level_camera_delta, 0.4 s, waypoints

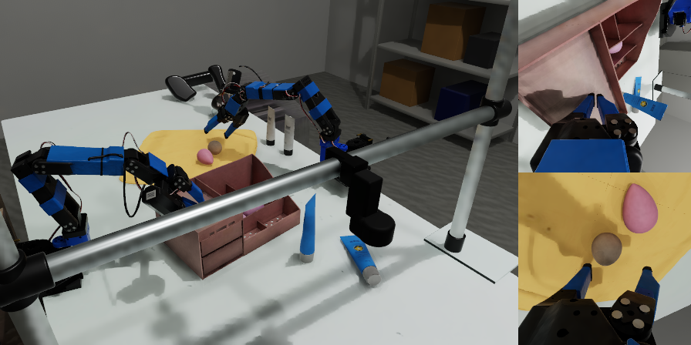R -105 475 1028, -43 88 23, -87 -34 -35, 52. L -108 439 645, 68 71 20, 68 -71 19, 6. Camera 554, 0 51 86, 100 0 0

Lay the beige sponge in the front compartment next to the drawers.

R491541508499500497501 L496509500500500500499
